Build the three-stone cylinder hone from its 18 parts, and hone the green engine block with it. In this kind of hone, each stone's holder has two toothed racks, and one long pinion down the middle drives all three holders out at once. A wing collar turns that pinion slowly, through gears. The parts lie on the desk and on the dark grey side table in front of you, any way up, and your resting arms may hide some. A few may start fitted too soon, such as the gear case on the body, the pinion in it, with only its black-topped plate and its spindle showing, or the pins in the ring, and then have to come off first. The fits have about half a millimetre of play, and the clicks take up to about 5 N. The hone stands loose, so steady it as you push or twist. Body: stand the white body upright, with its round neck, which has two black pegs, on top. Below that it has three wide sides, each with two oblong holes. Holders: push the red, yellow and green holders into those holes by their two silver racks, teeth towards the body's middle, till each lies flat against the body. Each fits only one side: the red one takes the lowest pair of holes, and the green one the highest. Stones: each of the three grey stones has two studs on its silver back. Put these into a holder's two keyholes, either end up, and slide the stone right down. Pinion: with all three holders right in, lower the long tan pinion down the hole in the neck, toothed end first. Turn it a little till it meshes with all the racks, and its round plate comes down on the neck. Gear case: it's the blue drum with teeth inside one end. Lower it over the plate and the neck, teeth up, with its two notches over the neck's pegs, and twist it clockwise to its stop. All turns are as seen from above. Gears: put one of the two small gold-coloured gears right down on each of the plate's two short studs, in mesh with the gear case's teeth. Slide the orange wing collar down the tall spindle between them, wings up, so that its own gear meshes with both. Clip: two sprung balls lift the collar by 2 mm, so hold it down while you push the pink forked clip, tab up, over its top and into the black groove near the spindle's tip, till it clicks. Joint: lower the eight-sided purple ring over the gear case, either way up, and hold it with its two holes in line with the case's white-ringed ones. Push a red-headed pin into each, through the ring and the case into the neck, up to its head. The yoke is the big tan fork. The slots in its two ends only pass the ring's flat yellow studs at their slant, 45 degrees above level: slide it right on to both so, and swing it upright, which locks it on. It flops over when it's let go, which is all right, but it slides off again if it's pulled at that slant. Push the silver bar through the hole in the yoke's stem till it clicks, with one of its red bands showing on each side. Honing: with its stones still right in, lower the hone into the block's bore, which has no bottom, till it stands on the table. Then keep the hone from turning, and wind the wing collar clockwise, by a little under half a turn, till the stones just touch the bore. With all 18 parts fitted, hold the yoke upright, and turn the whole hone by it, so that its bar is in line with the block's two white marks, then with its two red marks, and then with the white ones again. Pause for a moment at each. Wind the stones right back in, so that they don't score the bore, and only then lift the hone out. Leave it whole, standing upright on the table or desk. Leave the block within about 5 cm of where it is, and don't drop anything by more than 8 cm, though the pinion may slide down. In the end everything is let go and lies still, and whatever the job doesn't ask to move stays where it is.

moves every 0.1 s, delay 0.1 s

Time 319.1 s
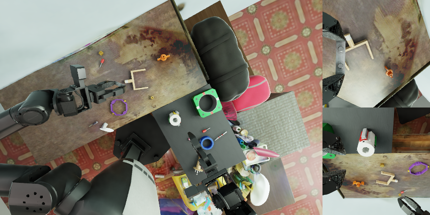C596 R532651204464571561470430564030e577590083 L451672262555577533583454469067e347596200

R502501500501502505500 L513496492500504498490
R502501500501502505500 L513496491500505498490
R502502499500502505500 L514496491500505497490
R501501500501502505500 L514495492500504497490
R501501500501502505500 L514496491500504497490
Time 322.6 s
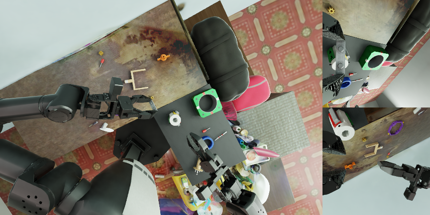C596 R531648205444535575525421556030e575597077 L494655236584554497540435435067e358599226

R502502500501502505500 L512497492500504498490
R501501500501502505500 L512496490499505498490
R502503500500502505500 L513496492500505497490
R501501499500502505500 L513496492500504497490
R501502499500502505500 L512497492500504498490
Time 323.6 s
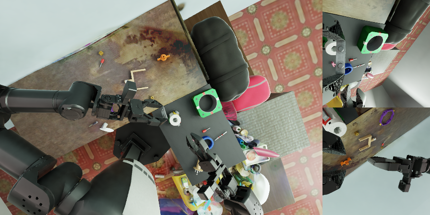C596 R531646205443523579540424552030e575599078 L507650228587546485524433430067e367599237

R502502500500502505500 L513497492500504498490
R501502500500501505500 L512496492500504498490
R501502500501501504500 L512496492500505498490
R502503500500502504500 L512496492500505497490
R501502499500502505500 L513496492500504497490
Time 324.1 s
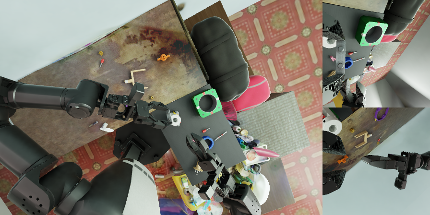C596 R531646205443517580547427549030e576600079 L513648224588543478516432428067e373598242

R501501499500502505500 L512497492500504498490
R501502499500502505500 L512497491500504498490
R501502500501502505500 L512496492500504498490
R501503500500502505500 L511496492500504498490
R501503499500501504500 L510497493500504498490
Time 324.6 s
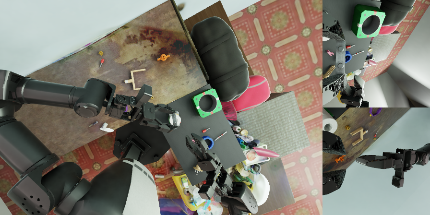C596 R531645205444511582554430547030e576601080 L519646220588539473508432427067e379598246

R501501499500501504500 L510497494500504498490
R502502500500502503500 L509497495500503498490
R502502500500502503500 L508497495500503498490
R501502499 L507498495500503498490
R501502500500501503500 L506499496
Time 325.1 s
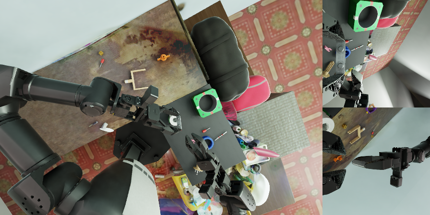C596 R531645205444508583559433546030e576602080 L523644218587536468501432427067e384597249

R501501500501502505500 L505499496499502499490
R501503499501502505500 L505499496
R501503499500501504500 L505499497500502499490
R501503500 L504499496
R502502500500501503500 L504500497
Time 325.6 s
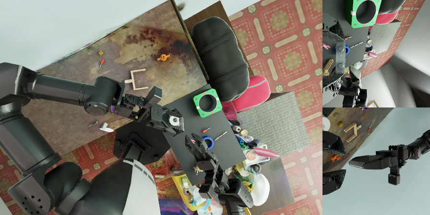C596 R531645205445503584563436544030e576603081 L526643216587535465498432427067e387597250

R502502499500502503500 L504500497
R502503499 L503500498500501500490
R500501499500501502500 L503499498500502499490
L503499498
R500502499500501503500 L502500498
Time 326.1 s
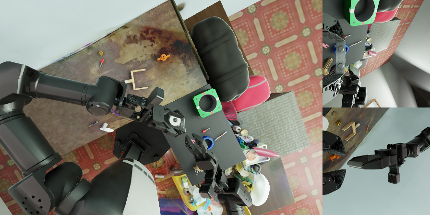C596 R531645205446500584566438542030e576604082 L527643215587534464496432427067e389597251

R501502500 L502500498
R501502500 L502500498
R501501500500501502500 L503500498500501499490
L503500498
R501501500500501502500 L502500498
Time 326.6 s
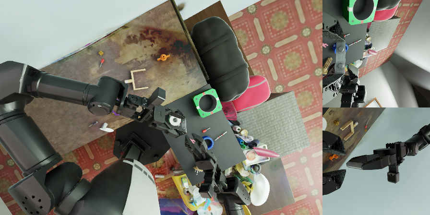C596 R531645205447499585568440541030e576604082 L528642214587533463495432427067e390597252

R501498500502502508500 L501500498
R500498500503503513500
R499502500501503512500
R499502500500503509500
R500500500501503509500
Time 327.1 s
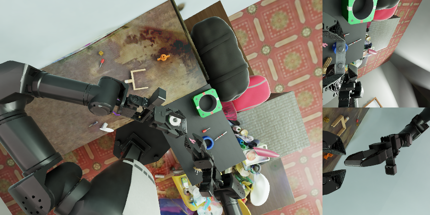C596 R531644205452488587578450537030e577607085 L528642214587533463494432427067e390597252

R500500500501502506500
hold
hold
hold
R496498507500499500500
R492496513
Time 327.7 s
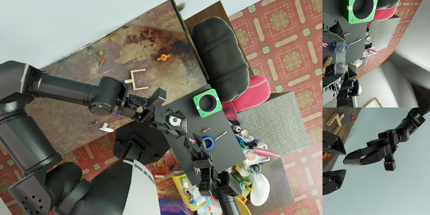C596 R531644206454485588582454535030e577609087 L528642214587533463494432427067e390597252

R494495510
R495493509502499500500
R495494510
R495495511
R496496508
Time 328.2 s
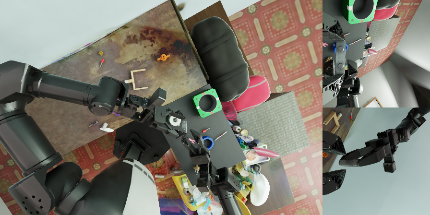C596 R528643211453485587581454536030e578610091 L528642214587533463494432427067e390597252

R497495505
R498496504
R497496505
R497495506
R497495506
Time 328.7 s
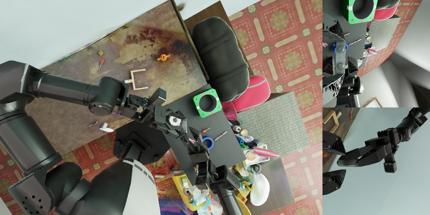C596 R526643213453485587581454536030e578610093 L528642214587533463494432427067e390597252

R497495506
R498496503500500500470
R499496501500500500470
R499497500501499500480
R499498500501500500488
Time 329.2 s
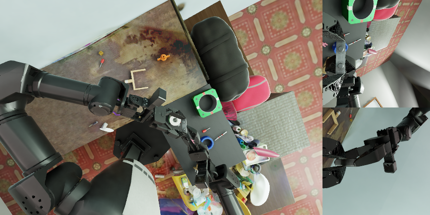C596 R526642215453485587581454536013e578610094 L529642214587533463494432427067e390597252

R499498500500500500488
R499498500500500500488
R499498500
hold
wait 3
L500500500500501500514
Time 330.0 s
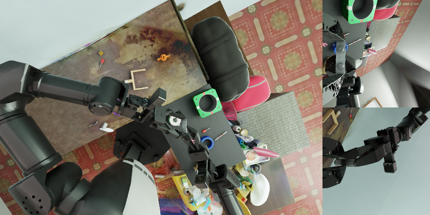C596 R526642215453485587581454536014e578610094 L529642214587533463494432427067e390597252

L500500500500501500511
L500500500500500500509
R502501501
R502502501
R502502501
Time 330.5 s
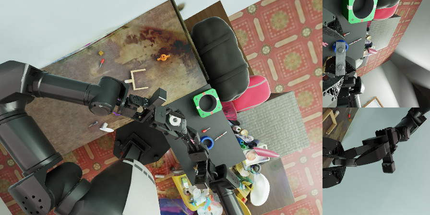C596 R525641215453484587581454536014e578610094 L529642214586533462494432427077e390597252

R502502500
L497499502
L494498503
L495498502
L496497502
L495497501
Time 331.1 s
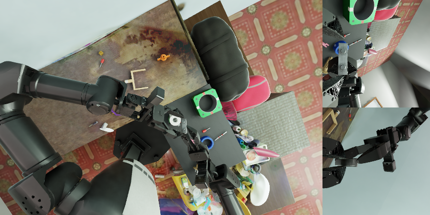C596 R525641215453484587581453536014e578610094 L527642215587533462494432427077e389597251

L495496502
L496496501
L498496501
L497497501
L497497501
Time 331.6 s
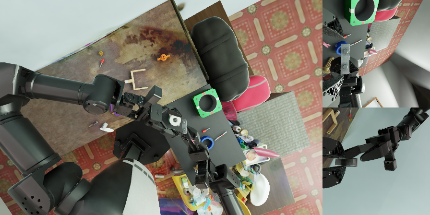C596 R525641215453484587581453536014e578610094 L525642216587533462494432427077e386597250

L497497501
L497496500
L497497500
L498497501
L498497501
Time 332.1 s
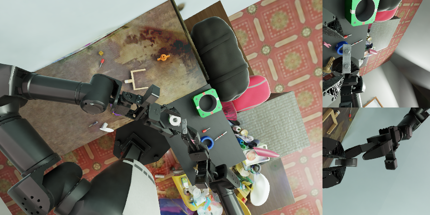C596 R525641215453484587581453536014e578610094 L523641216587533462494432427077e384597249

L498497501
L498497501
L498497500
L499497500
L499497500
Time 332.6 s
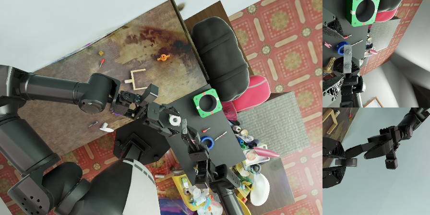C596 R525641215453484587581453536014e578610094 L522641217587533462494432427077e383597249

L499497500
L498497500
L498497500
L498497500
L499498500
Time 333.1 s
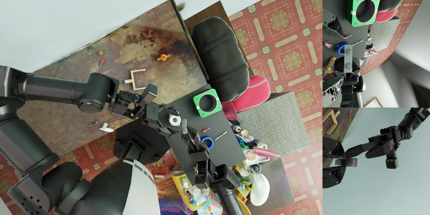C596 R525641215453484587581453536014e578609094 L521640217587533462494432427077e382597248

hold
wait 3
R499500497496502501490
R498500494493505503490
R494496489490507504490
R493496488488508505490
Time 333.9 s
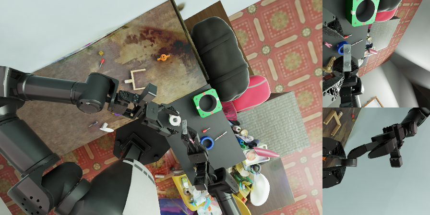C596 R526643213458491590584458535014e578608089 L521640217587533462494432427077e382597248

R492493486488508506490
R492494486487508506490
R493493491493505504490
R493493491493505503490 L499504499503502503500
R496499489488508504490 L499509499506505505500
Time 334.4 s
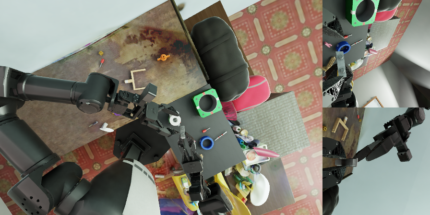C596 R524643208472508596592473529014e573602074 L521640217586534462494432427077e383596248

R494492492494505504490 L501506501505503503500
R494492493494505503490 L501508501506503504500
R497497490489508504490 L500513499509506506500
R493490492493505503490 L501509500508505505500
R494495494495504502490 L501510501508504505500
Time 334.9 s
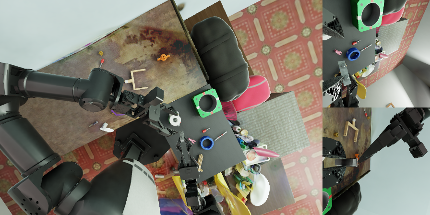C596 R522644202483525595597485521014e569600066 L520645216579546459493441420077e387594251

R497503493493506502490 L500513500510506507500
R495502493493505502490 L501512500509506506500
R496503496496503502490 L502508500507504504500
R497507498497502501490 L500508500506503504500
R497513496496502501490 L500508500506504504500
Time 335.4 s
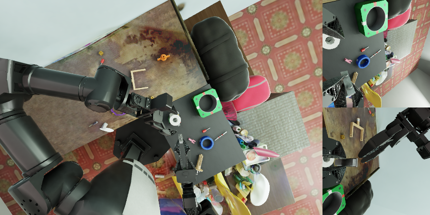C596 R522647199490535593599491514014e569599066 L519651216571559460491452413077e394591253

R496514496496502501490 L501508501506504504500
R496513496497501502490 L501507501505503504500
R497513497498500501490 L501506500505503503500
R499515498498501500490 L501505500504502502500
R499515499 L501506500504502502500
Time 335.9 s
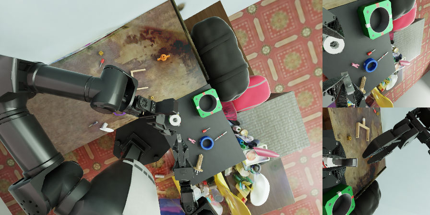C596 R521653198492539592599494511014e570600068 L519654216564566462488459410077e400589255

R498515498498501501490 L500506501504502503500
R500516498 L500506500504503503500
R499515499498501501490 L501506500504503503500
R499516498 L500506500504502503500
R498511499 L500505501503501502500
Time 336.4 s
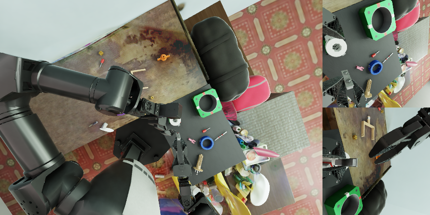C596 R521661197493542591599495510014e572602072 L519657216560572464486465408077e404587256

R499513498499501500490 L500505500503502502500
R499513499499501500490 L500507501503502503500
R498516498498500501490 L500507500504502503500
R499515499498501501490 L500507500504502503500
R500515499 L499506499503502503500
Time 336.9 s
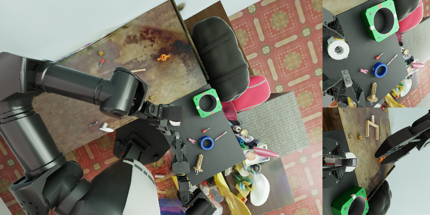C596 R520667197494544590600497508014e574604075 L519659216555576466484469406077e408586257

R499515499499500500490 L499506500504502503500
R499516498498501500490 L500507501504502503500
R499513498 L500506500503502502500
R498513499 L500506501503502502500
R499515499498501500490 L499507500504503503500
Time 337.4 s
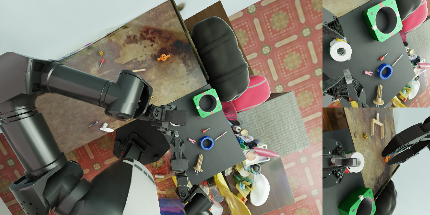C596 R520674196495545589600497507014e575607079 L519661215551580468482474405077e412584257

R499516499 L500507500505503503500
R498514499499500501490 L500507500504502503500
R499515499499501501490 L500507501504502503500
R499515499 L500507501504502504500
R499515499498500500490 L500507500504503503500
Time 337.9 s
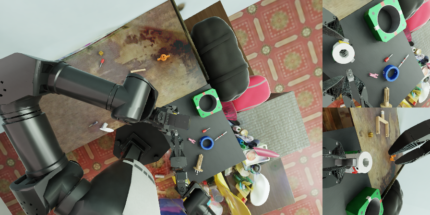C596 R520682196496547588600499505014e576610083 L518664215545585472478480405077e417582257

R500510499 L500504500503502502500
R499508500 L499505500503502503500
R499509501499501500490 L500507501504502503500
R499511501 L500508500505502503500
R499509502 L499507500504502503500
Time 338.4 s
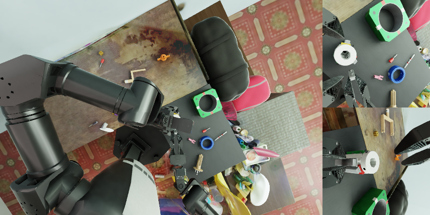C596 R520688195497550587600499504014e576612086 L518667215540588475475485404077e423580257

R500508502500501500490 L499506500503503503500
R500507502 L499506501503502503500
R499506502 L500505500503502502500
R500505502499500500490 L500505500503501502500
R500502503 L500506501504502502500
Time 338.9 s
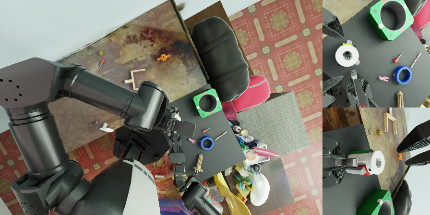C596 R519692195497551586600500503014e576614089 L518669215536591479472489405077e428579256

R500499504 L499506500504502503500
R500498504 L499506500504502503500
R501498504 L500506500503502502500
R501498504 L500505501503502502500
R501498504 L500505501503502502500
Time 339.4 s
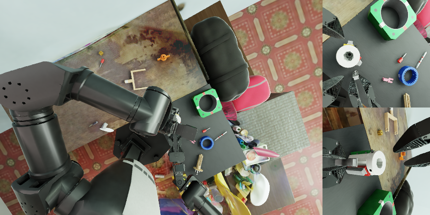C596 R519693196497551586600500503014e576615090 L517671215532593483469493405077e433578255

R501498504 L500505501503502502500
R501498504 L499505501503501502500
R501498504 L500504501502501502500
R501498503 L500504501502501502500
R502498503 L500503501
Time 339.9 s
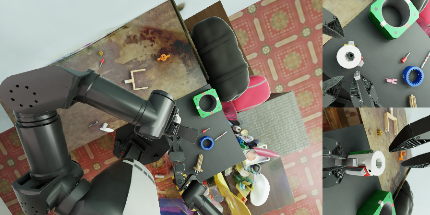C596 R519693197497551586600500503014e576615091 L517673215528595486466496406077e436577254

R501498503 L499503501502501501500
R501498503 L499503501
R501499502 L500504501502501502500
L500504501503501502500
L500504500503501501500
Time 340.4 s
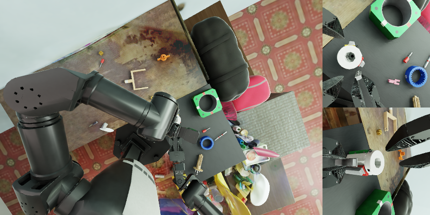C596 R519692197497551586600500503014e576615091 L517674215526596488465498406077e439576254

L499504500502501501500
L499504500502501502500
L499503500
L500502501
L500502501
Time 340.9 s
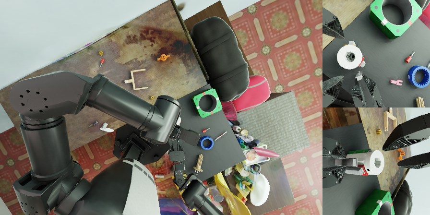C596 R519692198497551586600500503014e576615091 L517675214524597490464500407077e441576253

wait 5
L501506500
L502510499
L502512498
L502509499
L501509499
